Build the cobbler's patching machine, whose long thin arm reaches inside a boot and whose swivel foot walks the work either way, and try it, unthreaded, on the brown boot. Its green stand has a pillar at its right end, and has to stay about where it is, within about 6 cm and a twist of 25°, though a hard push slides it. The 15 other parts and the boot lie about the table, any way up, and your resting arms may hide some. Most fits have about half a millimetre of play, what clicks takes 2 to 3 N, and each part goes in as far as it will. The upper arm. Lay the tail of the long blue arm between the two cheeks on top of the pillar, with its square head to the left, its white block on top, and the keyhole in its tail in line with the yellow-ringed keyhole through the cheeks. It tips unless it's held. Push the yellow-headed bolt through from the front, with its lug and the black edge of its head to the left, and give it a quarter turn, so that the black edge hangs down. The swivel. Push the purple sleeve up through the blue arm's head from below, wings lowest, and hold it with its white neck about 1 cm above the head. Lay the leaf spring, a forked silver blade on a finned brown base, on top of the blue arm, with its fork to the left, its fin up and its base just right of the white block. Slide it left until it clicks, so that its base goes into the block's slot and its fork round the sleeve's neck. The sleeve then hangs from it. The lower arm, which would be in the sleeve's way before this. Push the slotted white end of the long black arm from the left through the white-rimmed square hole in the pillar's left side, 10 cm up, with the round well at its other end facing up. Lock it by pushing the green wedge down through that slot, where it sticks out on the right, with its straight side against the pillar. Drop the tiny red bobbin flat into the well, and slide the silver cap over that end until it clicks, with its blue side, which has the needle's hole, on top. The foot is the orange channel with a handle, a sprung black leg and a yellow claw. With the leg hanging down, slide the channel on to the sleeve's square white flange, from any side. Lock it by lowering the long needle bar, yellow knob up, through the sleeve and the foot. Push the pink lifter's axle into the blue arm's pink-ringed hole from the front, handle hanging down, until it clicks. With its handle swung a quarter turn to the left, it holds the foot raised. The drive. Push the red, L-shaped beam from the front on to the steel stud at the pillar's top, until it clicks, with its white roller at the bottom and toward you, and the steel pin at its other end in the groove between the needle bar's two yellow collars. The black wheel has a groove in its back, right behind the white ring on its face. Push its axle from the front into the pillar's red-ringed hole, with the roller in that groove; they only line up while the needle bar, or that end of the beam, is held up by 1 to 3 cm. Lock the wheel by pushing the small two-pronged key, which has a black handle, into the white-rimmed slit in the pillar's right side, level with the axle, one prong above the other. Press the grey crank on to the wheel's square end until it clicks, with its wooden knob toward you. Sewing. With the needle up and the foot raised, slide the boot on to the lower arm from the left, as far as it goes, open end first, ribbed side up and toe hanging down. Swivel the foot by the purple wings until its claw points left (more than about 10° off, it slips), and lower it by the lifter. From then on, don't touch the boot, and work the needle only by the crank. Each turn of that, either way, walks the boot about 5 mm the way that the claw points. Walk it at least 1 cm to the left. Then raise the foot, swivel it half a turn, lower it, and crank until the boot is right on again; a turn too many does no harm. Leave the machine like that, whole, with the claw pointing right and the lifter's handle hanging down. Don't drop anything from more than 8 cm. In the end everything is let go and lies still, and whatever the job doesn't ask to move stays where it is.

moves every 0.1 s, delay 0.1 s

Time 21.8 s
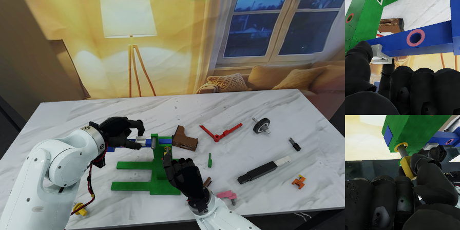C544 R493621331415492552488599496013e573617251 L472618345569572501498501600026e425618236

R500500506
R500500504
hold
hold
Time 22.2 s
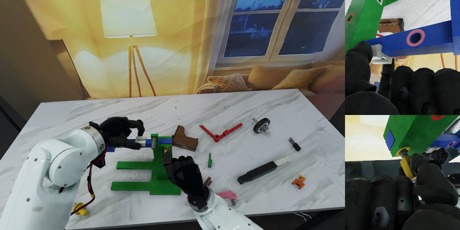C544 R493621332415492551488599496013e572617253 L472618345569572501498501600026e425618236

hold
R500500504
R501500506
R501500507
R501500506
